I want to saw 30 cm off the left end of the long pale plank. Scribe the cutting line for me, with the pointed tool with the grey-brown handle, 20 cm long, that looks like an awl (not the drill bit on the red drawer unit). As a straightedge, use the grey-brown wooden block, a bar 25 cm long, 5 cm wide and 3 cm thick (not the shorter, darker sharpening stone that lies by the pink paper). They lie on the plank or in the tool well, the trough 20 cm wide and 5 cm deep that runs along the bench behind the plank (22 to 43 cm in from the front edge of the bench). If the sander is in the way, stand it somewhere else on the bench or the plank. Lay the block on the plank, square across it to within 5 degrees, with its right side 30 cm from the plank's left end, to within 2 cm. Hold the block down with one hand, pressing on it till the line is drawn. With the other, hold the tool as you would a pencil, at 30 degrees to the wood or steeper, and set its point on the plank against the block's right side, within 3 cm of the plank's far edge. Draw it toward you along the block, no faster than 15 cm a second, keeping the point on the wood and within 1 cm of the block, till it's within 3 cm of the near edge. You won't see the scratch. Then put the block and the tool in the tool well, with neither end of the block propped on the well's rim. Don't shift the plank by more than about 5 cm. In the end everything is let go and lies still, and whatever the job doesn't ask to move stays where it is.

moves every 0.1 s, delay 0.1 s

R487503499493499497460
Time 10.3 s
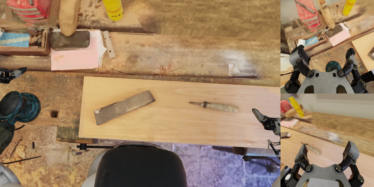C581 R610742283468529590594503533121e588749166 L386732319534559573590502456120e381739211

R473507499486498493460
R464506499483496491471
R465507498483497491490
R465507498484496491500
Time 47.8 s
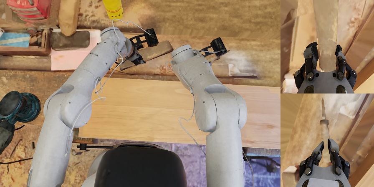C581 R568796330548585522541500409015e550682267 L499796341540591510534495406054e445702271

R500500500500500499520 L500500500500500500513
R500501499500500500505
R501501498
hold
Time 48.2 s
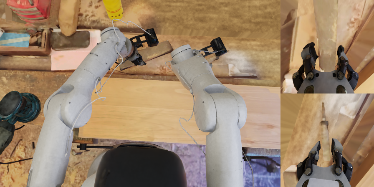C581 R568796330548585522541500409037e550682267 L499796341541591510534495406068e445701271

hold
R500480500 L500480500
R500459500 L500459500
R500448501 L500446499
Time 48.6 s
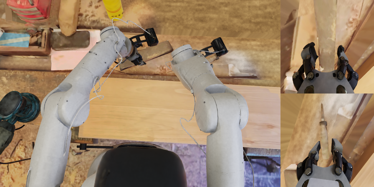C581 R568794329548585522541500409037e550680267 L499794340540591509534494406068e444699271

R499449497 L499448496
R498452486500500500540 L496451487500501500533e472457498
R498454479500500500540e511456479 L493452479500501500533e465457494
R498456471500500500540e512455475 L492453471499501499520
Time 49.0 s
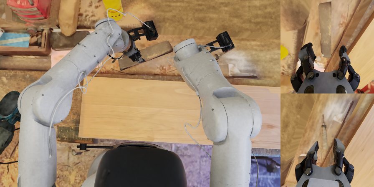C581 R567774327548585522541500409050e550663261 L497774339539591510535495406081e435680273

R496457467501500501531 L489455467
R497473480501499500519 L493473479
R499490495501499500508 L499490492
L501500497
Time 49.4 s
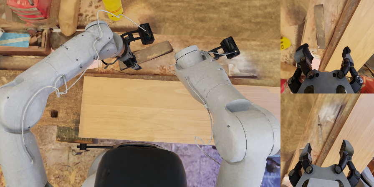C581 R566759317549585522541501409098e553648251 L493758329540591509534495406100e423665268

hold
hold
hold
hold
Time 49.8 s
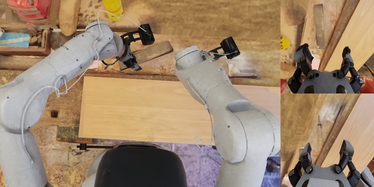C581 R566759317548585523541501409098e553648251 L493758329540591509534494406100e423664268

hold
hold
hold
hold
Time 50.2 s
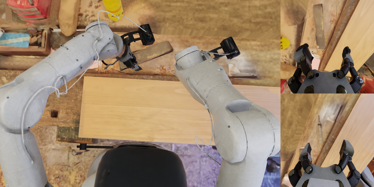C581 R566759317548585523541501409098e553648251 L493758329540591509534494406100e423664268

hold
hold
hold
hold
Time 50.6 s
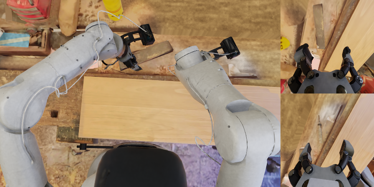C581 R566759317548585523541501409098e553648251 L493758329540591509534494406100e423664268

done
